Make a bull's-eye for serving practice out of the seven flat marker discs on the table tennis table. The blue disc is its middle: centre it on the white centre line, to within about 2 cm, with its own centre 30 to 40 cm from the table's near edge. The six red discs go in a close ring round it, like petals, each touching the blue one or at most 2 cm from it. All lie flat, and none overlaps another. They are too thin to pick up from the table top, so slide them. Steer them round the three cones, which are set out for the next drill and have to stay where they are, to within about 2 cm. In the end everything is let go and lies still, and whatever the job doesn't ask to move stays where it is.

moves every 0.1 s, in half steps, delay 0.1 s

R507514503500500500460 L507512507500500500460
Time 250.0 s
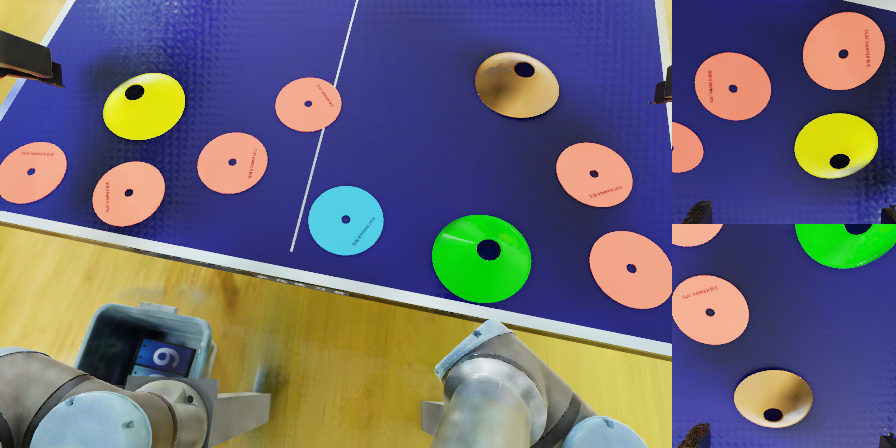C568 R592588323501588548400499504087 L411586332502588548400500503087

R514526508500498500460 L512522516500498500460
R534560516501492494460 L531552537501492497460
R549584525501486490475 L544574550502486492475
R565614532503472479491 L560600568504472483490
R571624538503458472500 L566608574505462478500
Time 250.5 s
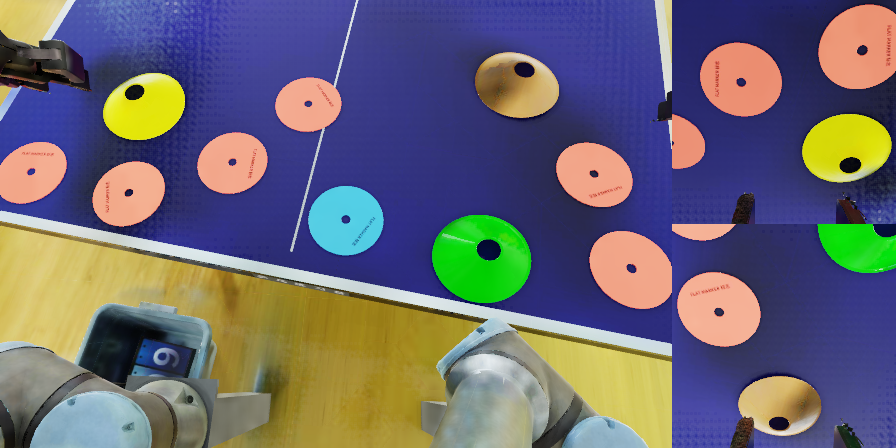C568 R599600326502587548400504497045 L417596339502587549400504497045

R576630537505444459500 L570616581507446470500
R574628538503436453500 L571616578508438464500
R572620535503430446500 L569614579510426453500
R569616534501428442500 L569610579510420449500
R565608535500426436500 L567606579513414442500
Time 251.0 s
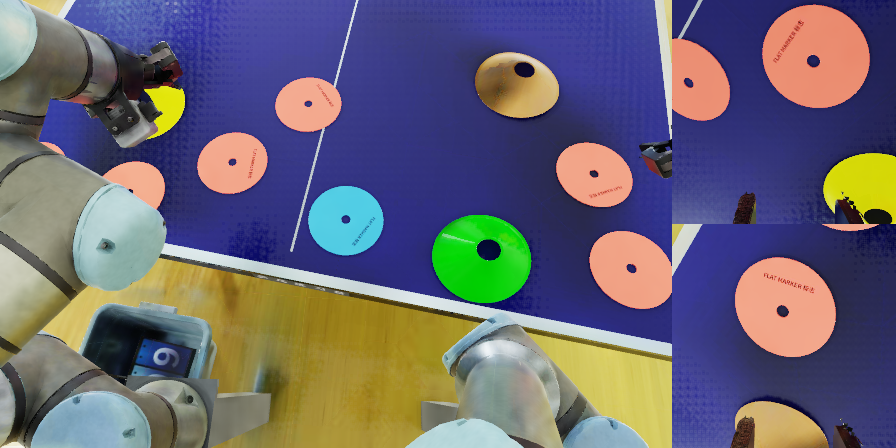C568 R615628335508584554420537454045 L433622358502583555418533453045

R562606534498424433500 L564604575512414440500
R558600532494424431500 L561600573513414435500
R555596531490424428500 L558596570513414430500
R551592532488424425500 L555592567513412428500
R548592531484424423500 L552590567514412425500
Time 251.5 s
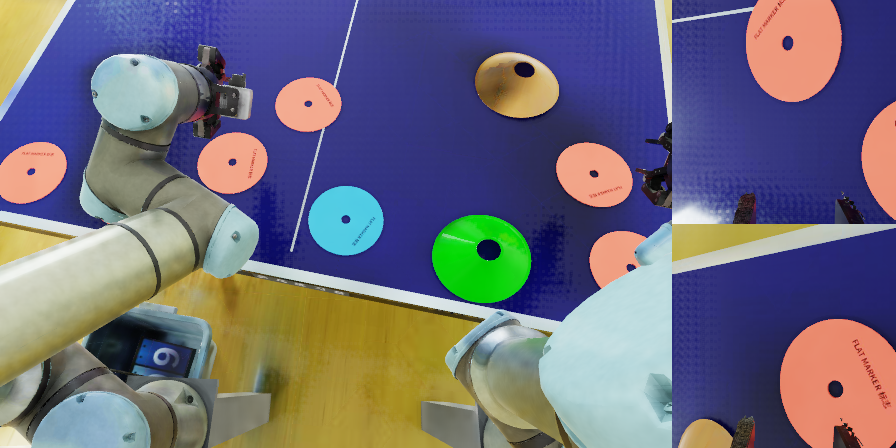C568 R629651342519578559489561422045 L447645375502576565491565424045

R544592529481426422500 L549588566513412420500
R542590528478428421500 L548586564516414417500
R537582524477434427500 L543586560515416415500
R533574522476442432500 L539586558516418414500
R525560517479454445500 L535578551514428418500
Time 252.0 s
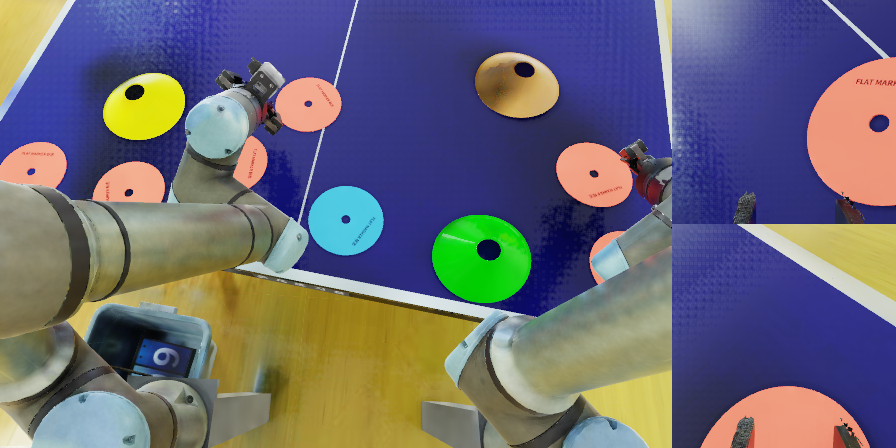C568 R639671349531572562565531431045 L458665390500567574576548456045

R519552514483464454500 L531572545514436425500
R511536510489478471500 L523560533511450439500
R508528505494486483500 L519552526509460451500
R504512502496494493500 L511536514507476470500
R503506501 L506528510504486481500
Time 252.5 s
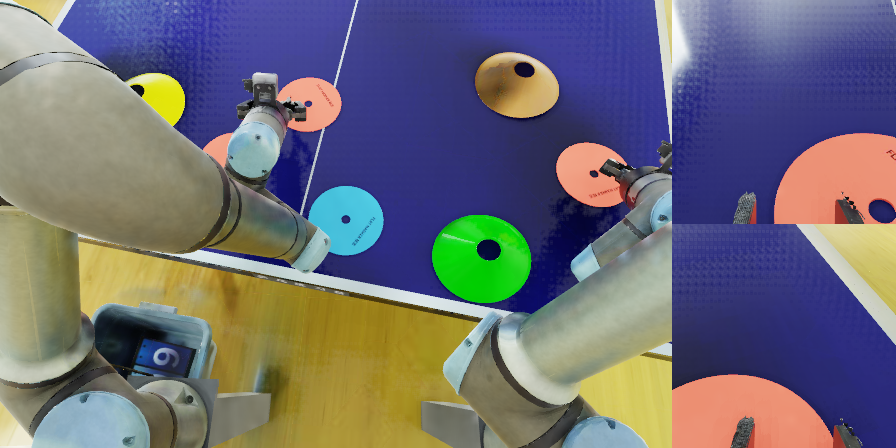C568 R642681351537569562584504446045 L464679398499560580600502499045

L502514503502494492500
L501508502
hold
hold
L502508499
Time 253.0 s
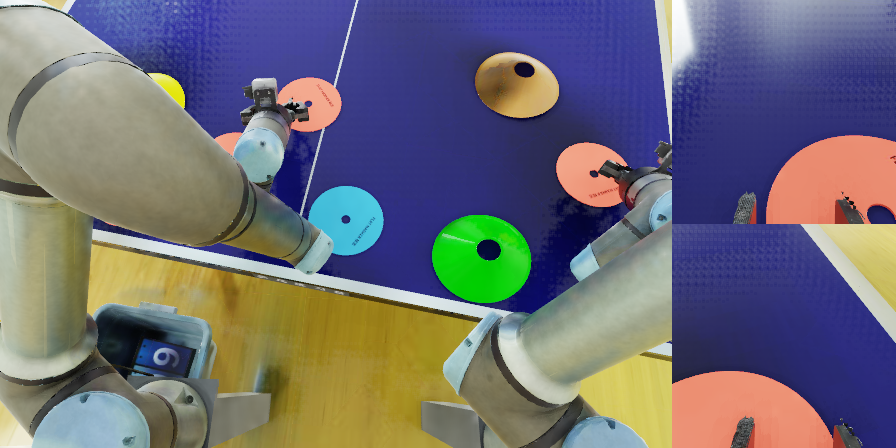C568 R642681351537570561584502446045 L464682399499559581600496503045

L504518495500502500500
L502522496
L501522497
L500518500
L500514500
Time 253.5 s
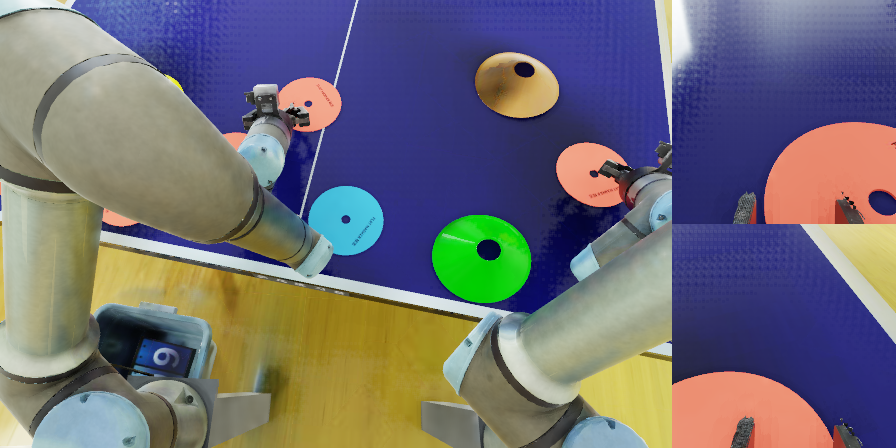C568 R642681351537570561584502446045 L465685398500559581600496503045

L500510500
L500510500
L500506500
hold
hold
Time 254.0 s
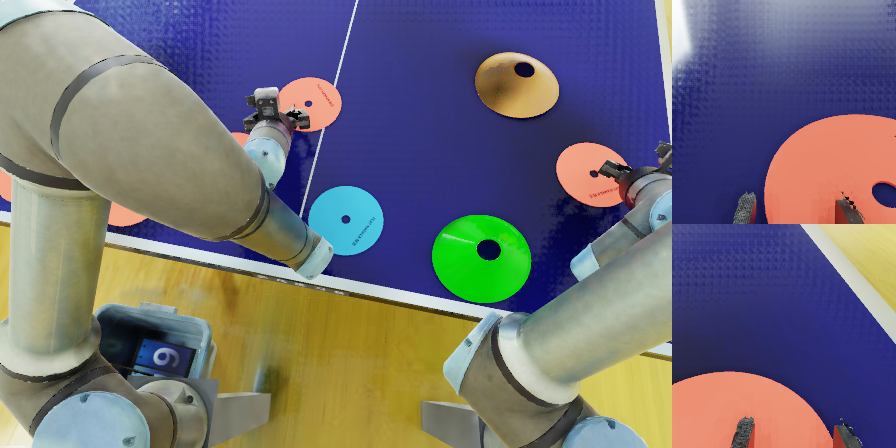C568 R642681351537570561584502446045 L465687398500558581600496503045

hold
L501502502
L504502502
L513502509498500501500
L521500515497502502500
L528500518
L519500512496502500500
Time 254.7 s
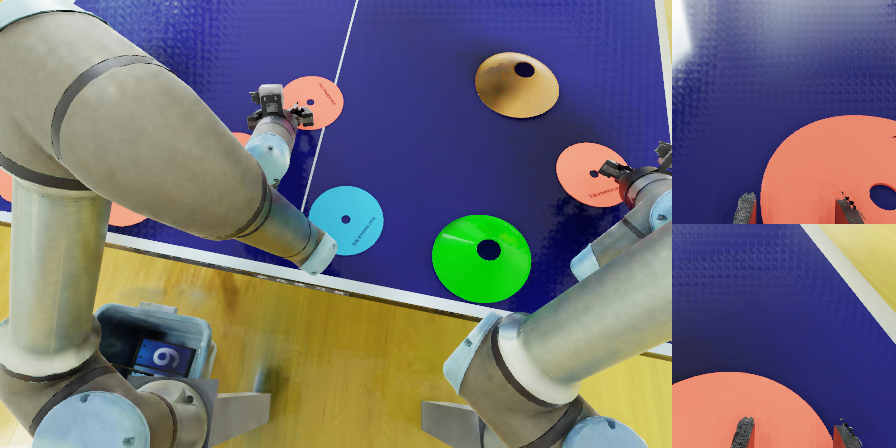C568 R642681351537570561584502446045 L467687400500559581600497503045

L519500512
L523502514494502499500
L529502519
L520502513
L517502513
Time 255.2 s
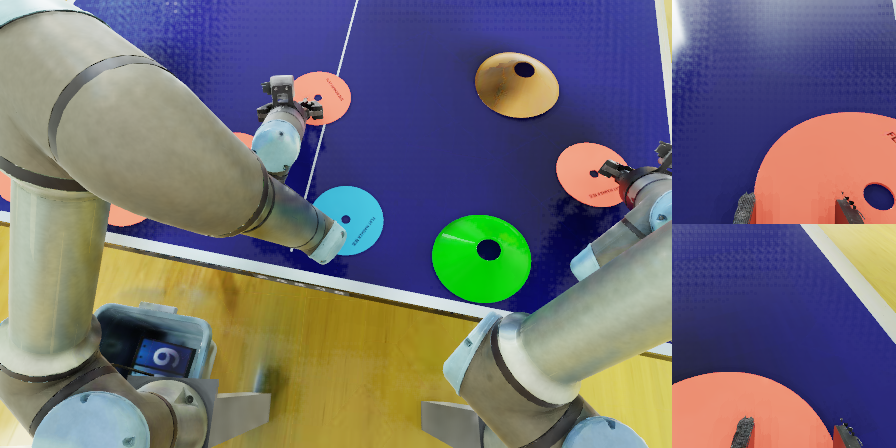C568 R642681351537570561584502446045 L472687404501562579600497501045

L520504513497502499500
L525504517
L520506513496502500500
L516506511
L518504510496502500500
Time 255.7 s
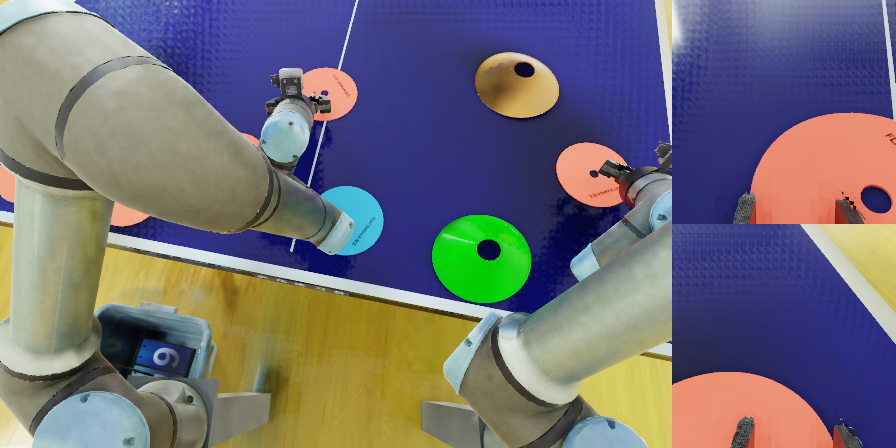C568 R642681351537570561584502446045 L476687407502563578600496500045

L518504510
L524504516
L515504509497500502500
L510504505
L509504504
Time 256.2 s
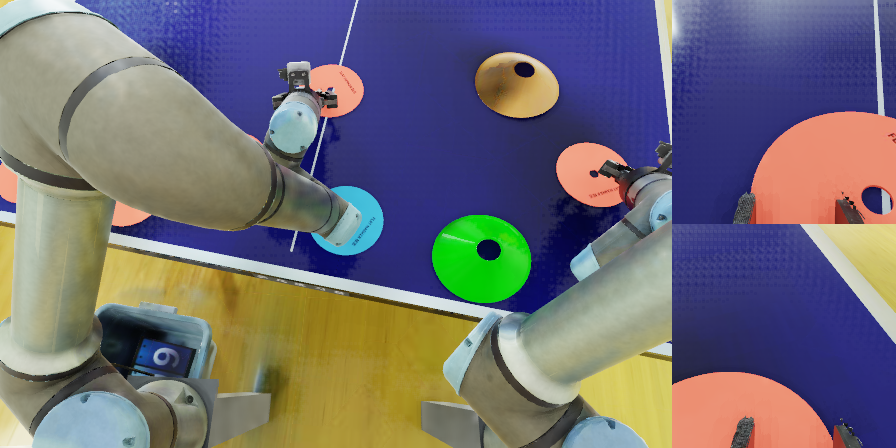C568 R642681351537570561584502446045 L480687410502564577600497500045

L509502504
L511502507497502499500
L509502506
L509504506
L508504505
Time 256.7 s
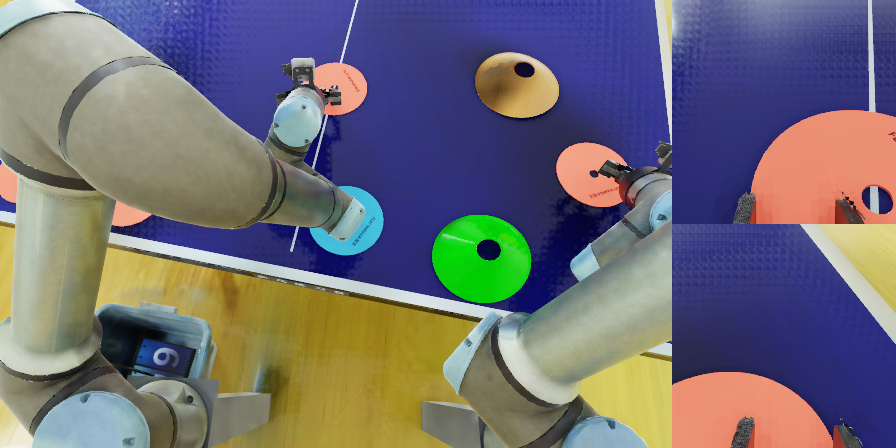C568 R642681351537570561584502446045 L482687411503565576600497499045

L508504505
L507504503
L507504503
L506504501497502499500
L506504501
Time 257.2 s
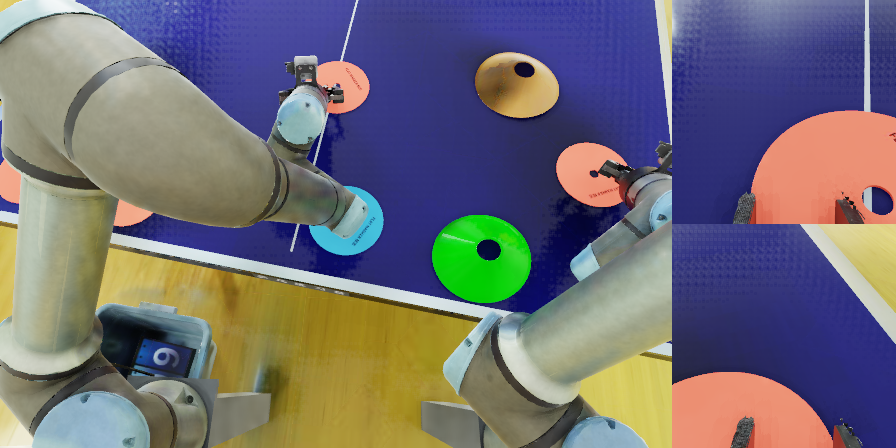C568 R642681351537570561584502446045 L483687412503565576600497499045

L506504501
L506502501
L506502501
L507502503
L507502503
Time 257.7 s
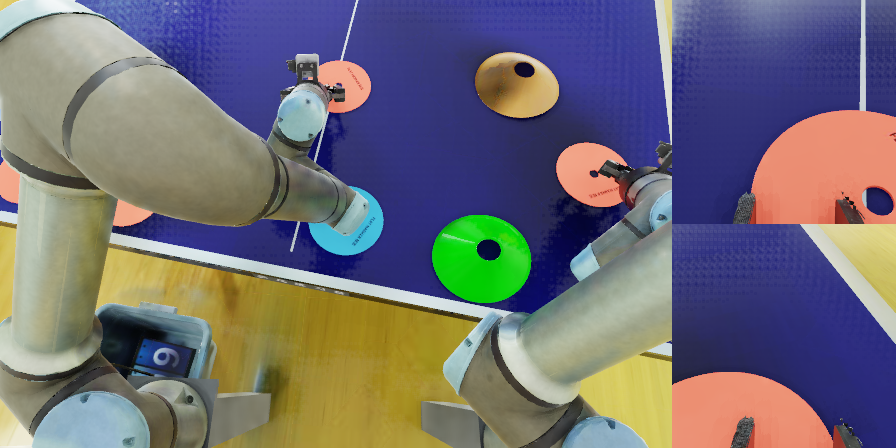C568 R642681351537570561584502446045 L484687413504566575600496499045

L507502503
L506502501498500501500
L507504503
L504504502
hold
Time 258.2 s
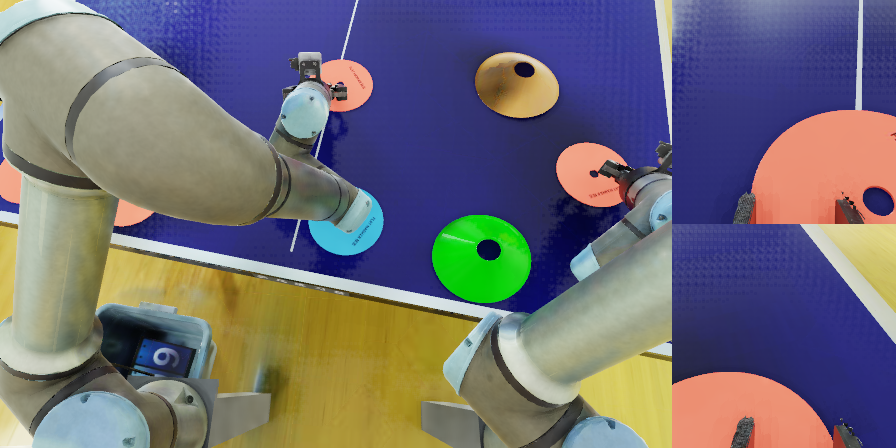C568 R642681351537570561584502446045 L485687414503566575600497499045

hold
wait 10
R505502508 L503502501
R511504517 L506500501
R519508530 L509500504497502499500
R525512539 L512502504
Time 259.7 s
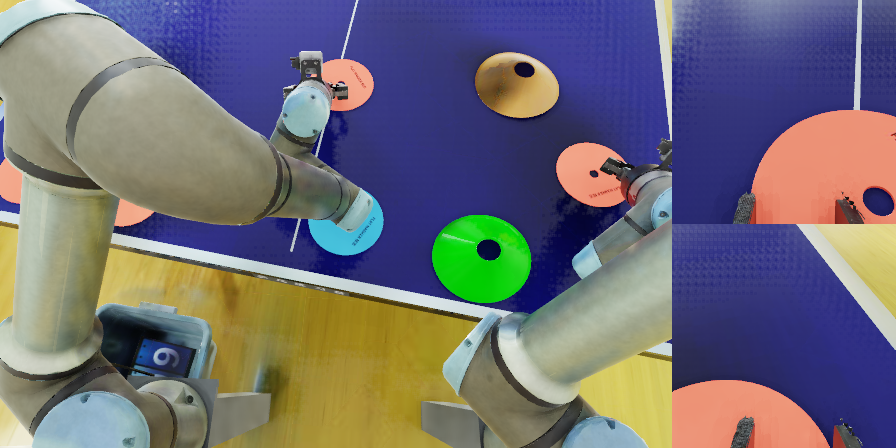C568 R644681353537569562584502446045 L486687414503566575600497499045

R521512534 L513502506
R513510525 L512502504
R504514510 L511502502
R500520504 L508502502498500501500
R497520499 L506494501
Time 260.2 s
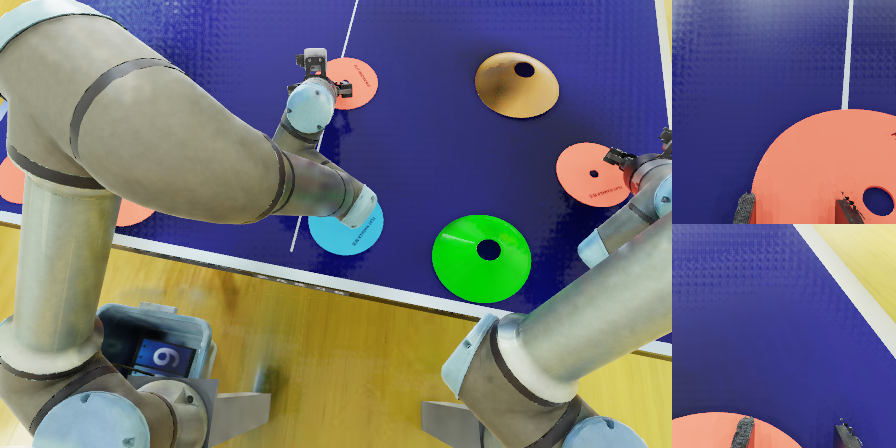C568 R648684359537569561584502446045 L488687415504567574600496498045

R498516501 L503488501
R500510500 L504480491500504500500
R500510500 L504474483500506500500
R500506500 L510472449503518501500
R498504501 L514472422504526500500
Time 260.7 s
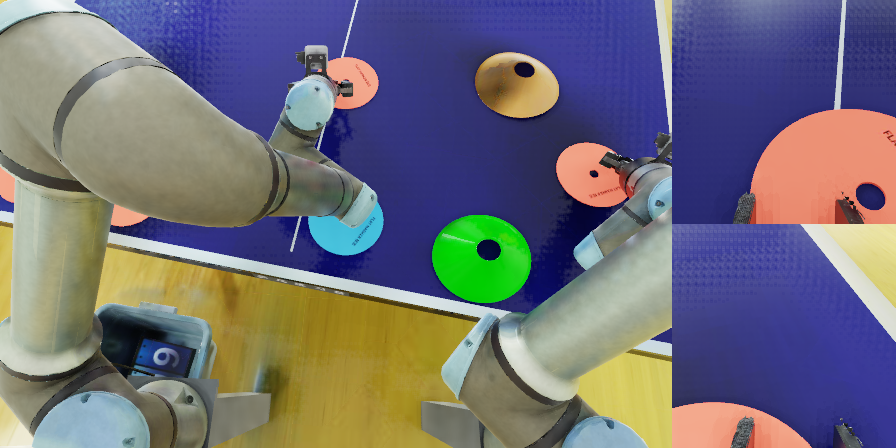C568 R648686359537569562584502446045 L489685413506568573600497495045

R497504499 L519476384506540501500
R497504499 L521478368506544501500
R497504499 L523482353507550500500
R497504499 L524484355506548498500
R497504499 L523490353506550498500
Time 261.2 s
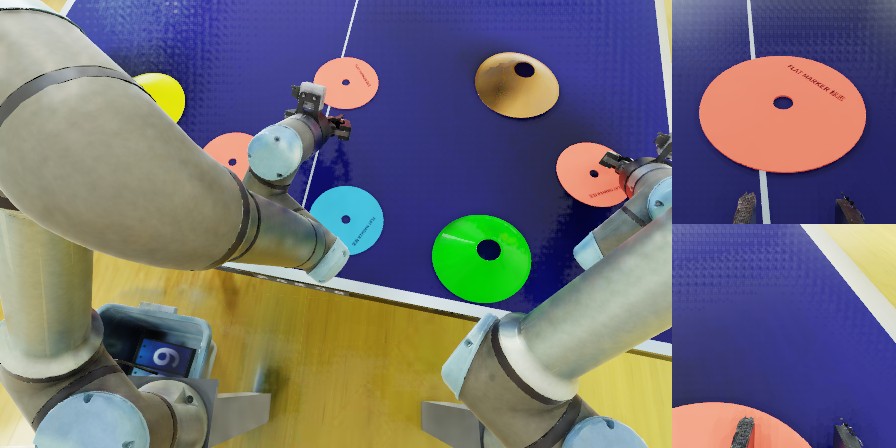C568 R648686359538569562584502446045 L493681385529565570593499463045

R497504499 L524492352506550498500
R497504499 L523496350506550498500
R497504499 L524498352506548498500
R497504499 L522502351506548498500
R497504499 L522506351508550497500
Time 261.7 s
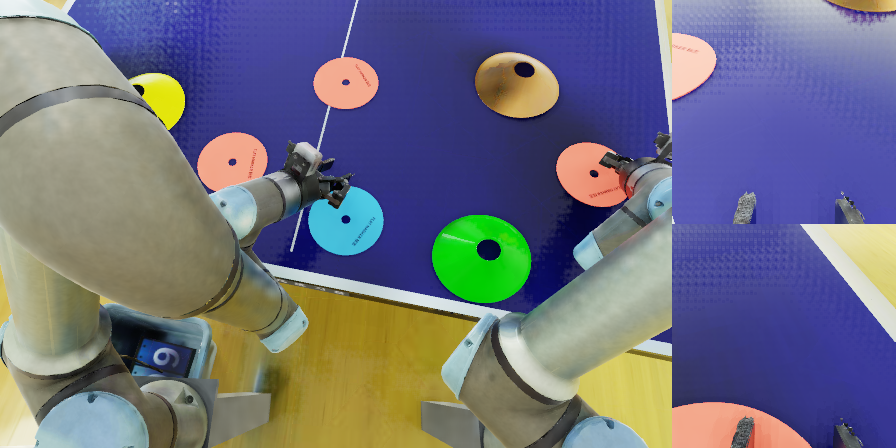C568 R648686359538569562584502446045 L498680351555562556572500430045

R497504499 L520510360506546498500
R497504499 L519514369505544497500
R497504499 L513518394503534498500
R497504499 L511520413503528498500
R497504499 L507520448502516499500
